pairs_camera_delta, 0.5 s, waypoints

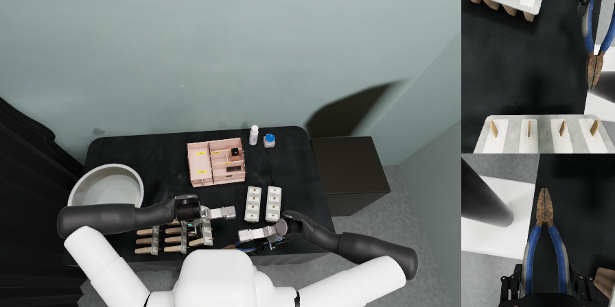R 90 386 1070, -46 50 73, -18 -86 47, 65. L -134 309 1059, 3 46 89, 16 87 -46, 62. Camera 1227, 0 -47 -88

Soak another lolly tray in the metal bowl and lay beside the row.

R: position x=+0 y=+0 z=+1 rotation rx=+0.0 ry=-0.1 rz=+0.1 grip=-11 | L: position x=+19 y=+38 z=+48 rotation rx=-0.8 ry=-2.3 rz=+7.9 grip=-41
